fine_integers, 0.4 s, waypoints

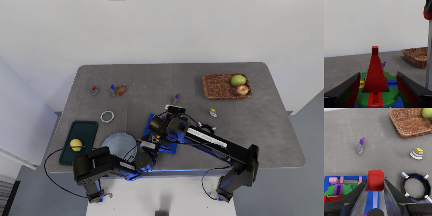R 282 -92 266, 76 -22 -62, -29 -96 -1, 20. L 262 -1 177, 96 -29 2, -29 -96 2, 45. Camera -121 -34 986, 53 2 -85, -1 -100 -3
28157,-9171,26556,26930,-3986,13153,1975,26157,-63,17687,20318,-2838,20691,4549

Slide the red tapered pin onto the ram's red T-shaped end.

32605,-10262,24749,27237,-3689,12666,0,26145,217,17530,20496,-2807,20773,4676
